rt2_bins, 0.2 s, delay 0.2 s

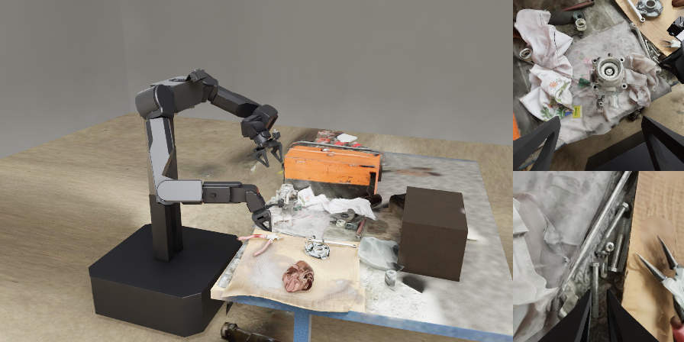R 487 -207 17, 43 4 -90, 29 -95 9, 15. L 422 46 215, 59 -27 -76, -42 -91 0, 84. Camera 985 -1733 855, -32 88 -34, 94 34 0

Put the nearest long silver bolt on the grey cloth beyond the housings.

0 128 128 128 128 128 128 213 128 128 128 128 128 128 38
